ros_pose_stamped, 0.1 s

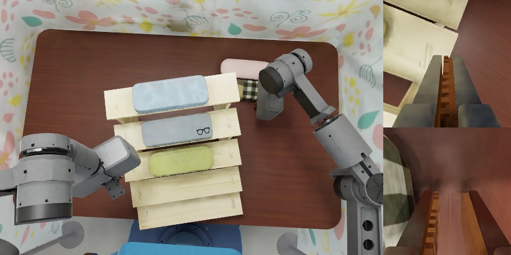R 480 -201 28, -8 10 -99, -100 5 9, 10. L 234 153 274, -11 -8 -99, -56 83 -1, 0. Camera 234 -10 940, 17 1 -98, 6 -100 0
right_pose: {position: {x: 0.4797, y: -0.2008, z: 0.0284}, orientation: {x: -0.688, y: 0.723, z: 0.064, w: 0.003}}
right_gripper: {position: 0.0102}
left_pose: {position: {x: 0.2342, y: 0.1525, z: 0.2739}, orientation: {x: 0.291, y: -0.954, z: 0.023, w: 0.062}}
left_gripper: {position: 0.0000}

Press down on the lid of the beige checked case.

right_pose: {position: {x: 0.4808, y: -0.2022, z: 0.0283}, orientation: {x: -0.686, y: 0.725, z: 0.064, w: 0.002}}
right_gripper: {position: 0.0122}
left_pose: {position: {x: 0.2340, y: 0.1525, z: 0.2738}, orientation: {x: 0.291, y: -0.954, z: 0.023, w: 0.063}}
